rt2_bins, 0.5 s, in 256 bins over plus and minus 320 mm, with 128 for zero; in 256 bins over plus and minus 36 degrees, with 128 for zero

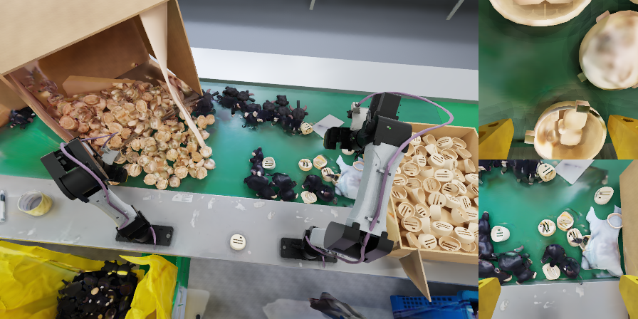R 276 -350 308, 47 -2 -88, -2 -100 1, 94. L 215 499 -5, 11 0 -99, -1 -100 0, 76. Camera -164 -44 939, 48 3 -88, 9 -100 2

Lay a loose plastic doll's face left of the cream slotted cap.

0 128 128 128 128 128 128 0 128 128 128 127 128 127 248
